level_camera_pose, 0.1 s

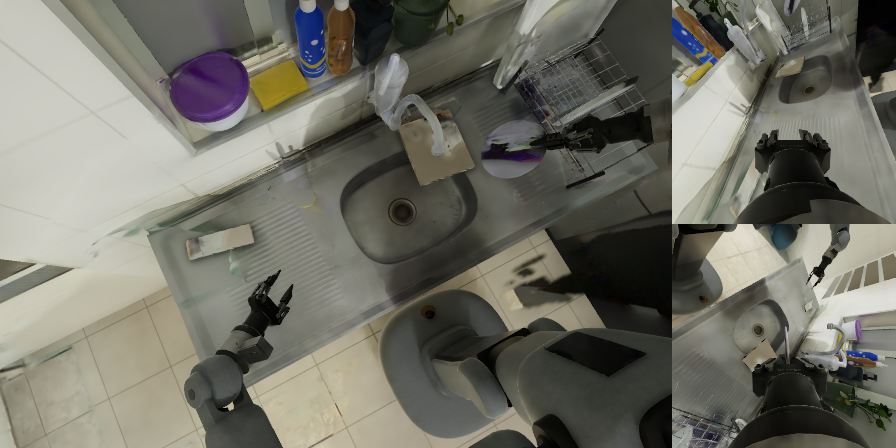R 431 739 319, -71 70 8, -67 -71 20, 8. L -117 933 45, 34 63 70, 57 45 -69, 49. Camera 1076, 1 98 20, 100 -1 0
R608685330429570508433429520008 L471733261534563570557545431049

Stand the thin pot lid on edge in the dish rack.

R620676332432571516433430526000 L471733261534563570557545431050
